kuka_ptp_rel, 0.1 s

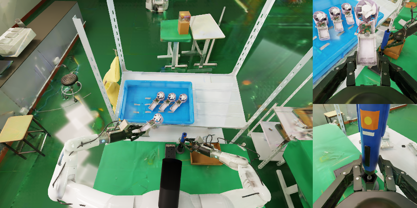R joints 59 -33 -46 58 -28 -54 -17, 495 -171 166, 56 74 -37, 80 -60 0, 34. L joints -93 24 38 -79 54 72 -37, 475 128 382, 44 -80 -40, -87 -49 4, 40. Camera -78 49 1335, 63 -1 -78, -1 -100 1

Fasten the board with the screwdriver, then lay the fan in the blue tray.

R: PTP_REL {A1 -0.05, A2 -0.43, A3 0.01, A4 -0.63, A5 -0.03, A6 -0.15, A7 -0.36}
R: GRIP(0.0)
L: PTP_REL {A1 -1.96, A2 1.15, A3 0.92, A4 0.10, A5 2.38, A6 -1.00, A7 -2.57}
L: GRIP(0.0)
